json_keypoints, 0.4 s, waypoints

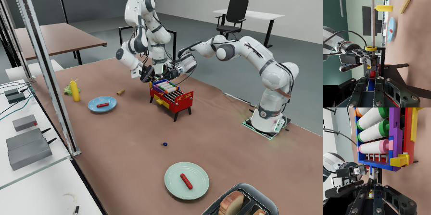R 310 -189 156, -71 1 -70, 70 -7 -71, 8. L 277 -155 150, 99 17 -1, 0 -6 -100, 15. Camera 1126 908 806, -53 -65 -55, -78 63 0
{"right": {"points": [395.3, -190.3, 240.4, 300.1, -188.4, 166.1, 319.4, -190.4, 146.5]}, "left": {"points": [158.4, -175.7, 152.0, 276.6, -156.2, 132.6, 276.7, -154.2, 167.9]}}

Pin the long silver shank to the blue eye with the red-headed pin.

{"right": {"points": [395.6, -190.6, 240.3, 303.0, -188.8, 163.4, 317.0, -190.3, 149.1]}, "left": {"points": [158.8, -175.7, 152.0, 277.0, -156.7, 126.2, 277.2, -154.0, 174.3]}}
